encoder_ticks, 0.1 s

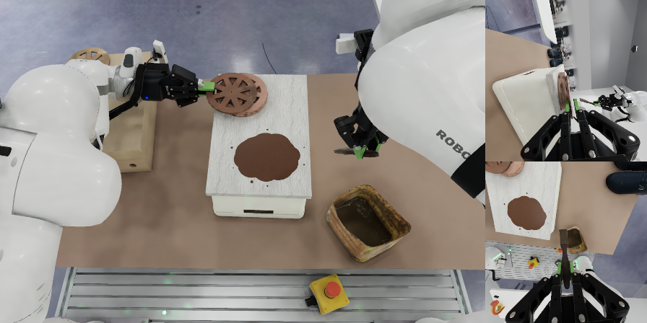R joints 7 -35 21 -124 13 89 15, 293 -186 341, -7 -1 -100, 21 -98 -1, 20. L joints -54 31 58 -117 -105 74 48, 557 113 188, -5 -100 -7, 0 -7 100, 15. Camera -11 0 869, 47 4 -88, 0 -100 -4
2132,1654,2282,634,2192,3060,2217,20,1431,2401,2712,718,856,2886,2598,15

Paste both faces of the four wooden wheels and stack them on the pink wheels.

2133,1654,2282,634,2192,3060,2217,0,1440,2410,2705,721,853,2880,2605,29
